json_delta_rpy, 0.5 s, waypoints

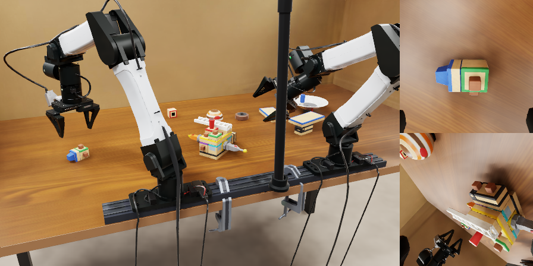R 238 -120 134, 44 66 -60, -81 0 -59, 96. L 333 458 99, 1 5 -100, 52 -85 -4, 94. Camera -722 420 517, 87 -30 -40, -33 -95 -1

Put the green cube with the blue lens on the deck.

{"right": {"position": {"x": -0.1, "y": 0.1, "z": 0.1}, "rotation": {"roll": 0.1, "pitch": 0.0, "yaw": 0.0}}, "left": {"position": {"x": -5.2, "y": 8.2, "z": -15.1}, "rotation": {"roll": -3.0, "pitch": 0.0, "yaw": -1.0}, "grip": 1.00}}
